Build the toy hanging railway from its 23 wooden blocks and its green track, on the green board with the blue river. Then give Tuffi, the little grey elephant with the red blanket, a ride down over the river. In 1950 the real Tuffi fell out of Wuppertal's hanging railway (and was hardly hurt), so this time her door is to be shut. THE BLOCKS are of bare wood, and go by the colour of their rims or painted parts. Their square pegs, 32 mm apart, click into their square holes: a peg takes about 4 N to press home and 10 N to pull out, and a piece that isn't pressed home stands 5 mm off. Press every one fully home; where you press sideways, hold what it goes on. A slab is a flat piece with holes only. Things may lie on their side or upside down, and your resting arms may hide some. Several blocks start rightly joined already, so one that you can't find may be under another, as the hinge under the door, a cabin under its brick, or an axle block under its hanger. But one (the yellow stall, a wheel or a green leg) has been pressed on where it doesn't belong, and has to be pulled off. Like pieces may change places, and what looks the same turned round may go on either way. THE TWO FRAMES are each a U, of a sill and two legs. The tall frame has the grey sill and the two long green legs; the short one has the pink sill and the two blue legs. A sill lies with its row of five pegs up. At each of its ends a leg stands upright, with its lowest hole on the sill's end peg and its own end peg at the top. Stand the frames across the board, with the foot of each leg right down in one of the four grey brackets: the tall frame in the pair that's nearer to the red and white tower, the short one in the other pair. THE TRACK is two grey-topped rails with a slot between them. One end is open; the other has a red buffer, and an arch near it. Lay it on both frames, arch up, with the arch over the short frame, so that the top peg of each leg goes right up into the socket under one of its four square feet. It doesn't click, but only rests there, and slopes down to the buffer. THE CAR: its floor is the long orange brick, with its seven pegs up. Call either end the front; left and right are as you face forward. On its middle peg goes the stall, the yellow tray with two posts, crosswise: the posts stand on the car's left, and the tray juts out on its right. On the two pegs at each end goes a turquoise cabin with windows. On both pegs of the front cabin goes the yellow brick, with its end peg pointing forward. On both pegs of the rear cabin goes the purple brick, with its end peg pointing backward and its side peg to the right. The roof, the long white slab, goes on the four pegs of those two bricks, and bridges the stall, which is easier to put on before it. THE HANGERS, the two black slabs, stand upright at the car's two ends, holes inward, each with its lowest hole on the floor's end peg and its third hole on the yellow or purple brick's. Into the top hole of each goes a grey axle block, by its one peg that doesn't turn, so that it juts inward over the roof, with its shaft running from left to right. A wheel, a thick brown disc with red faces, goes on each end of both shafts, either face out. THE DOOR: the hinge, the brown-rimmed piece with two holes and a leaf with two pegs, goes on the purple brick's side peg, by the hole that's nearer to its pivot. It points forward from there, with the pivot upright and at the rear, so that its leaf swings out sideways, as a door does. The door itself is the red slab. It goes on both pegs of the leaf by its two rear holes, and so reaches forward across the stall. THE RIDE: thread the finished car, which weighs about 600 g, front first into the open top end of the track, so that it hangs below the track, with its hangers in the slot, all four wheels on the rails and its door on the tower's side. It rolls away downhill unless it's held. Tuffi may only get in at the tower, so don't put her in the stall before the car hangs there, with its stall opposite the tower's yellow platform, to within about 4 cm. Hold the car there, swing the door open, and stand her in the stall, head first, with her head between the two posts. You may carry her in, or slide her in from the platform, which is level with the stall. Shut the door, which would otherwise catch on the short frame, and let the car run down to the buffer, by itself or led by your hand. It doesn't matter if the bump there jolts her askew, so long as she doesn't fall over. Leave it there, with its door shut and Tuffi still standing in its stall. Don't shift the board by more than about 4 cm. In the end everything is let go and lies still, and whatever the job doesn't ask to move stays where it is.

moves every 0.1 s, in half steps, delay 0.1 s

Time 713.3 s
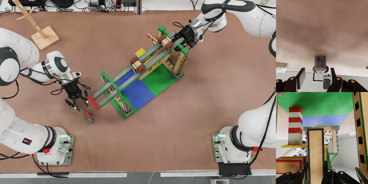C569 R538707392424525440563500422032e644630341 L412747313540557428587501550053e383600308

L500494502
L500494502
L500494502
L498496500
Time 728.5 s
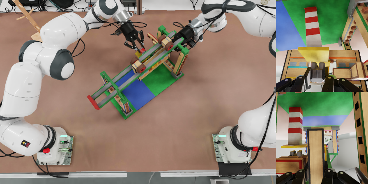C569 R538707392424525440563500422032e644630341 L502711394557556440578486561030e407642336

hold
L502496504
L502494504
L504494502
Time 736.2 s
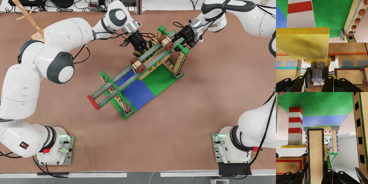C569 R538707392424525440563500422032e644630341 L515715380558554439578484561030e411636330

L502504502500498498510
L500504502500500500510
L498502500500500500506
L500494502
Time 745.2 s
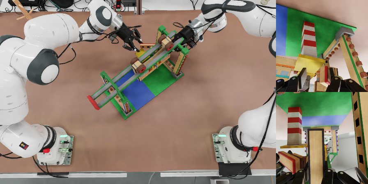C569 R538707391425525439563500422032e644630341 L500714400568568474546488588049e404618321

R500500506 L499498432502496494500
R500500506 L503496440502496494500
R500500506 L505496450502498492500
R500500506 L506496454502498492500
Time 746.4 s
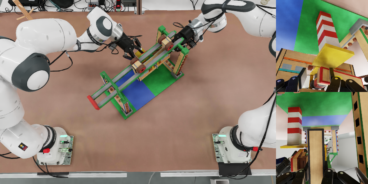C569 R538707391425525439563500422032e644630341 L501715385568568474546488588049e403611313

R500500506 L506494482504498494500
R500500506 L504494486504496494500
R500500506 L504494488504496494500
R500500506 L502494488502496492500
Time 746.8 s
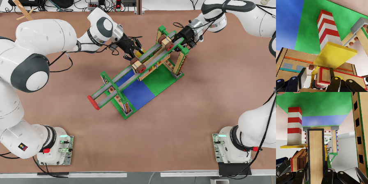C569 R538707391425525439563500422032e644630341 L502715384568568474546488588049e403610313

R500500506 L502494488502498492500e484490496
R500500506 L500494488502498494500
R500500506 L500494492
R500500506 L498494498
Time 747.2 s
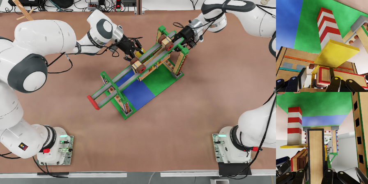C569 R538707391425525439563500422032e644630341 L503715382570567475544486588049e402609312

R500500506 L496496502
R500500506 L498498504
R500500506 L500502504
R500500506 L502502504
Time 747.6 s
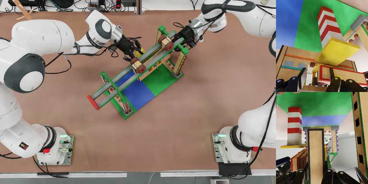C569 R538707391425525439563500422032e644630341 L502714382571566476544485589049e401608312

R500500506 L502502502
R500500506 L502504502
R500500506 L502504502
R500500506 L502504502
R500500506 L502504502
R500500506 L502504502
R500500506 L498500504
R500500506 L494496506
R500500506 L488490508
R500500506 L480482510
R500500506 L456446516504502502500
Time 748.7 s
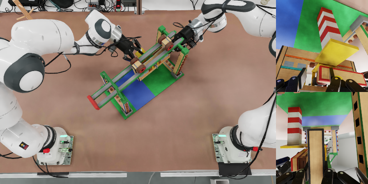C569 R538707391425525439563500422032e644630341 L501714383571566476543485589049e400608312

R500500506 L434410521508502502500
R500500506 L440378517522504506491
R500500506 L450362507532504512491
R500500506 L472370488540504514481
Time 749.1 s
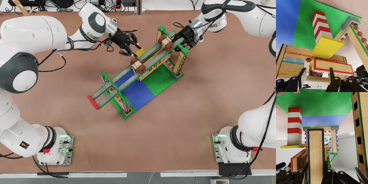C569 R538707391425525439563500422032e644630341 L496703388572567481543479588044e396604308

R500500506 L492386478544500516489
R500500506 L508412470546498518480
R500500506 L518432466546498518489
R500500506 L526448464544498516480
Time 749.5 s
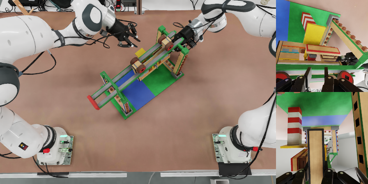C569 R538707391425525439563500422032e644630341 L497685388568573496546462580025e392597297

R500500506 L530456466544498516489
R500500506 L534464466544498516481
R500500506 L538466466546498514490
R500500506 L544468466546498512490
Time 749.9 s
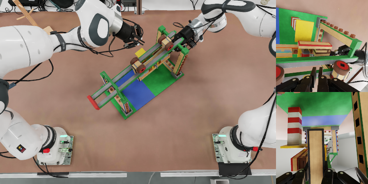C569 R538707391425525439563500422032e644630341 L504679384563577514549447569005e391594289

R500500506 L546470466546498512500
R500500506 L552478469544498512500
R500500506 L558482473544500510500
R500500506 L564504491536500508500
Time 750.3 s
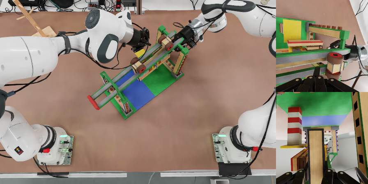C569 R538707391425525439563500422032e644630341 L512675379558575532554435554000e392594285

R500500506 L562522509528498504500
R500500506 L548530520518498502500
R500500506 L544536532510498500500
R500500506 L542530536506498500500
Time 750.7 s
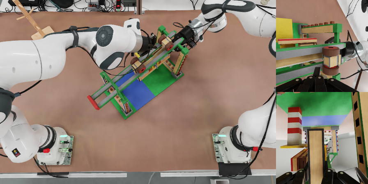C569 R538707391425525439563500422032e644630341 L520678377556572542556430545000e396595287

R500500506 L538522534
R500500506 L536516532
R500500506 L534512528
R500500506 L530510524
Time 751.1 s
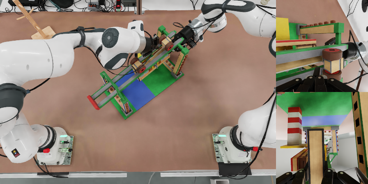C569 R538707391425525439563500422032e644630341 L523683380556572542556430544000e400598290

R500500506 L524506520
R500500506 L524506520
R500500506 L522506518
R500500506 L522506518
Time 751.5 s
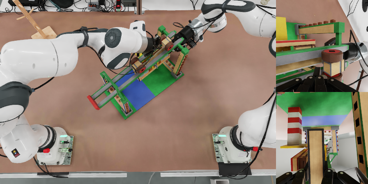C569 R538707391425525439563500422032e644630341 L525684381556572542556430544000e403599291

R500500506 L524506518
R500500506 L524506518
R500500506 L522502516
R500500506 L518500516
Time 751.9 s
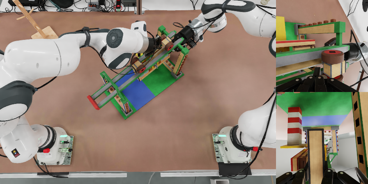C569 R538707391425525439563500422032e644630341 L526686382556572542556430544000e404600292

R500500506 L516496514
R500500506 L514496512
R500500506 L514494512
R500500506 L512496512
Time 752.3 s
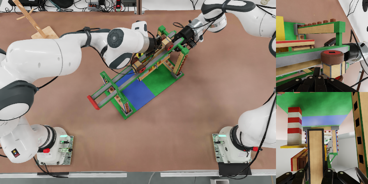C569 R538707391425525439563500422032e644630341 L526686383556571542556430544000e405600293

R500500506 L512496510
R500500506 L510500506
R500500506 L506500504
R500500506
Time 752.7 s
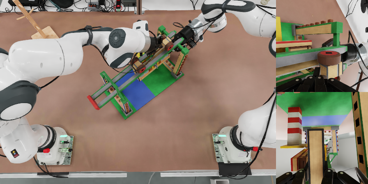C569 R538707391425525439563500422032e644630341 L528686384556571544556429544000e406601293

R500500506
R500500506
R500500506 L496498498
R500500506 L496498498
R500500506 L496498498
R500500506 L496500498
R500500506 L496500498
R500500506 L496500498
R500500506 L496500498
R500500506502502500520 L496500498
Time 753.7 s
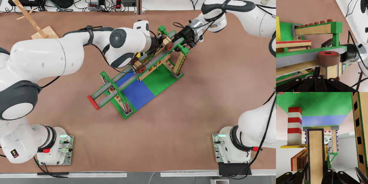C569 R538707391425525439563500422032e644630341 L528686384556571544555429544000e406601293

R500500506502502500520 L496500498
R500500506502502500520 L496500498
R498494506502502500513 L496500498
R492482504 L496498498
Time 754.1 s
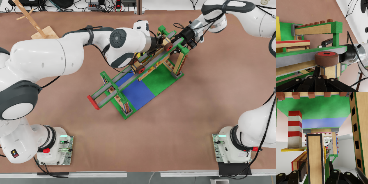C569 R539710392424526440562499421051e644630341 L528686384556571544556429544000e406601293

R488478502
R488478502
R492480504
R496484504
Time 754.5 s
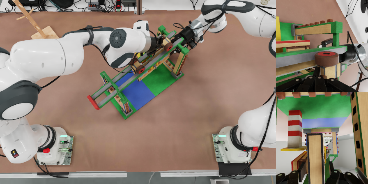C569 R538709391425526440562500422052e644630341 L528686384555571544556429544000e406601293

R498490506
R500494504
R500496504
R500498500496500502500
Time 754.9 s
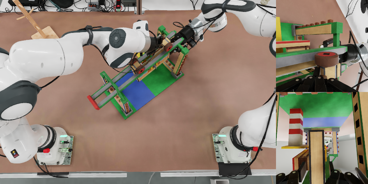C569 R538707392425527440562501422052e643629341 L528686384555571544556429544000e406601293

R500500496
R508498502 L496502494498500504500
R518496508 L488502488496500506500
R530492518 L474506476492500512500
R542486526 L462508466488500516500
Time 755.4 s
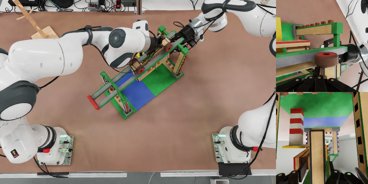C569 R538707392424527441562501421052e644629341 L527686384555571544556430544000e405601293

R556482535494498502500 L448508453484502522500
R564480541494496502500 L439508445480502524500
R568480545494496500500 L431510439478502526500
R568484547494496500500 L427512437478502524500
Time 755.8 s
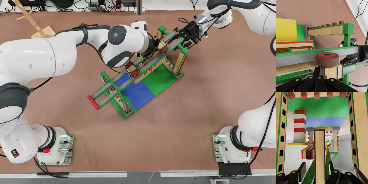C569 R545704398423526442561502421052e645630341 L520687379547579539562439549000e401598290

R562492543494494500500 L427514435478504524500
R556500539494494498500 L429516433478504524500
R546506530494494498500 L429516431476504524500
R540510524494494498500 L431514431476504524500
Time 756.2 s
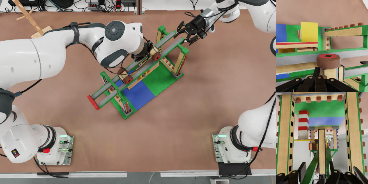C569 R553700404423526442560502420052e647632342 L509689371536588531569453555000e395595286

R534510518494494498500 L433512431476504524500
R532510514496494498500 L435512433476504522500
R524512508496494498500 L435512433476504522500
R520514502496494498500 L435512431476504522500
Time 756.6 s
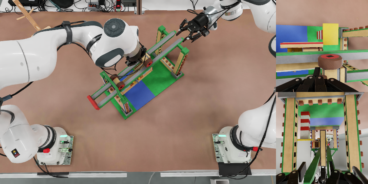C569 R557699408423526442560502420052e648634343 L498691363523595523574468559000e391593282

R516516498494492498535 L435512431476504520500
R514516496494492498535 L437512429474504520500
R512518496494494498534 L443510435476506516500
R512518498496494496521 L451508439478506514500
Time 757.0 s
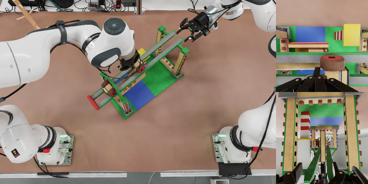C569 R558698408423525442561502421072e648635343 L487693355511598514576483562000e387591280

R508514498496496498509 L463504448482506510500
R504508500 L470504452484504508500
L478502458486504506500
R496498500 L484500464486504504500
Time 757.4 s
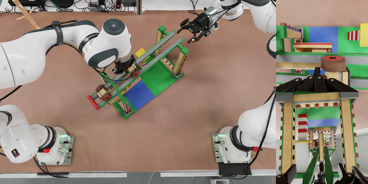C569 R559701408424525440562499422087e648637344 L480694349503600508577492563000e385591278

R496496498 L488500468488504500500
R496496498 L490500470490504498500
L492500470490504496500
L490498470490504496500
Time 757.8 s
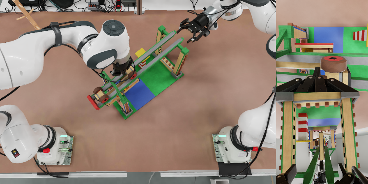C569 R559700408424524439562499422087e648638345 L477695347501600506578496563000e384591277

L492498470492504496500
L492496470492504496500
L492498470492504496500
L492498470492504494500
